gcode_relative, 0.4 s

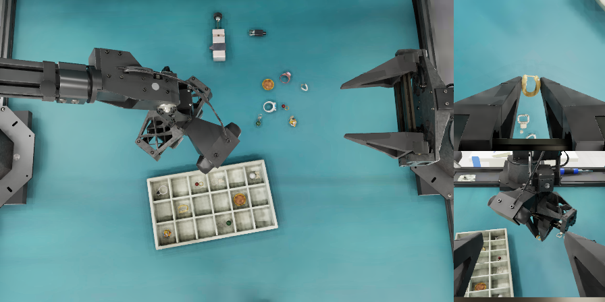R 4 -181 273, 1 100 -9, 100 -1 0, 64. L 39 81 58, 0 2 -100, -77 64 2, 14. Camera -152 -8 794, 20 0 -98, -2 -100 0

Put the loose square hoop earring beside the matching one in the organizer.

T2 G91 G1 X-49.0 Y-2.7 Z0.3 A0.0 B-0.3 C15.5 S0.0
